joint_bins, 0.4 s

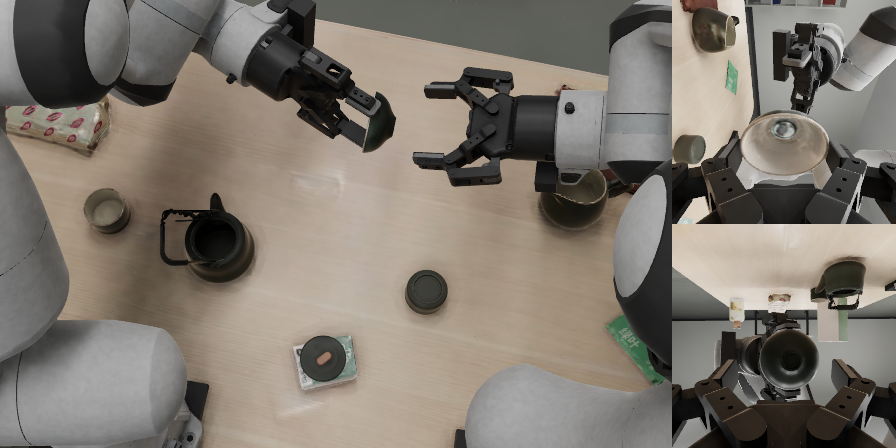R joints -26 2 22 -151 78 103 -17, 386 -59 208, 2 96 -28, -100 2 0, 85. L joints 10 25 -10 -129 -64 85 17, 379 11 202, -42 -91 -4, 2 -6 100, 73. Camera -57 -27 1050, 33 6 -94, 17 -99 0

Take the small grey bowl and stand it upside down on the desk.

128 128 128 128 129 128 128 255 129 128 127 127 128 129 127 100
